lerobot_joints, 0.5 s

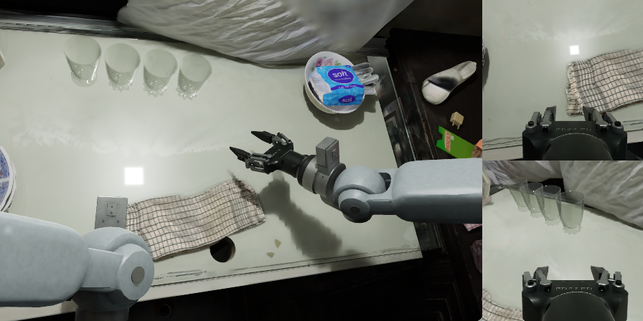R joints -147 -43 60 114 95 16 19, 475 -114 75, 60 50 -62, 58 -81 -9, 72. L joints 128 45 -53 -143 -148 -10 -48, 251 182 83, 22 -2 -98, -10 -100 0, 46. Camera 148 198 868, 31 -34 -89, -11 -94 32
{"right_j1.pos": -147.2, "right_j2.pos": -42.7, "right_j3.pos": 60.3, "right_j4.pos": 113.9, "right_j5.pos": 95.1, "right_j6.pos": 16.5, "right_j7.pos": 18.8, "right_grip.pos": 70, "left_j1.pos": 128.5, "left_j2.pos": 44.8, "left_j3.pos": -53.5, "left_j4.pos": -142.5, "left_j5.pos": -147.7, "left_j6.pos": -9.6, "left_j7.pos": -48.3, "left_grip.pos": 45}

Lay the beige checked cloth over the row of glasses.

{"right_j1.pos": -142.4, "right_j2.pos": -39.4, "right_j3.pos": 60.3, "right_j4.pos": 125.8, "right_j5.pos": 104.2, "right_j6.pos": 7.5, "right_j7.pos": 30.9, "right_grip.pos": 57, "left_j1.pos": 128.5, "left_j2.pos": 44.8, "left_j3.pos": -53.5, "left_j4.pos": -142.5, "left_j5.pos": -147.7, "left_j6.pos": -9.6, "left_j7.pos": -48.3, "left_grip.pos": 44}
